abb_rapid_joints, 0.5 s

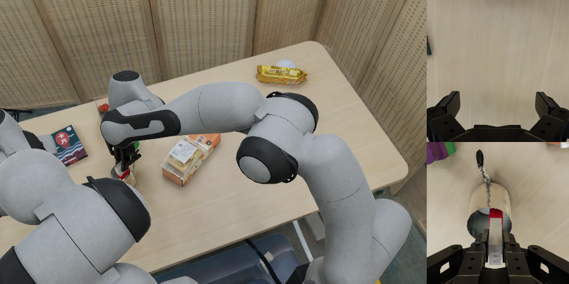R joints 29 40 13 -88 15 126 39, 505 245 123, -22 26 -94, -81 -59 3, 14. L joints 8 0 17 -135 0 134 63, 455 460 200, 0 0 -100, -99 -12 0, 85. Camera -148 153 1219, 50 -16 -85, -31 -95 0
T_ROB_R: MoveAbsJ [28.7,40.5,13.0,-88.3,14.7,126.3,38.7], vmax, fine, tool0;
T_ROB_R: g_MoveTo 13.5;
T_ROB_L: MoveAbsJ [7.5,0.0,17.1,-134.6,0.1,134.5,62.6], vmax, fine, tool0;
T_ROB_L: g_MoveTo 84.7;

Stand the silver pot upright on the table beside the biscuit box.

T_ROB_R: MoveAbsJ [29.1,42.9,13.1,-87.0,14.2,128.4,37.6], vmax, fine, tool0;
T_ROB_R: g_MoveTo 0.3;
T_ROB_L: MoveAbsJ [7.6,-0.2,17.1,-134.7,0.1,134.5,62.6], vmax, fine, tool0;
T_ROB_L: g_MoveTo 84.5;
